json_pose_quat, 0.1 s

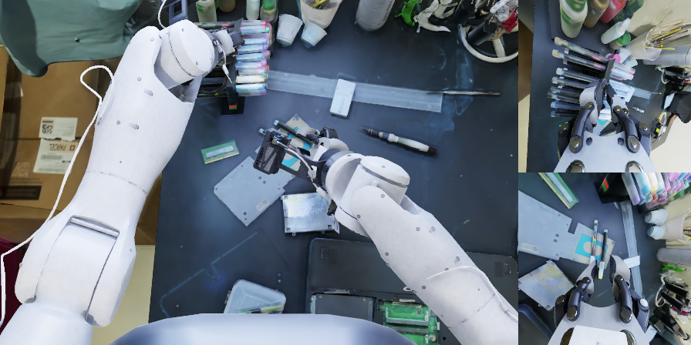R 517 -76 83, 58 35 -74, 81 -34 48, 21. L 684 60 138, 55 -30 -78, 21 -85 48, 0. Camera 185 -5 1017, 28 1 -96, 4 -100 0
{"right": {"position": [0.517, -0.076, 0.083], "rotation": [0.044, 0.735, 0.575, 0.357], "gripper": 0.021}, "left": {"position": [0.684, 0.060, 0.138], "rotation": [0.209, 0.926, 0.174, 0.260], "gripper": 0.000}}

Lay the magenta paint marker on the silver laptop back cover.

{"right": {"position": [0.531, -0.048, 0.107], "rotation": [0.081, 0.686, 0.618, 0.375], "gripper": 0.022}, "left": {"rotation": [0.209, 0.927, 0.174, 0.260]}}
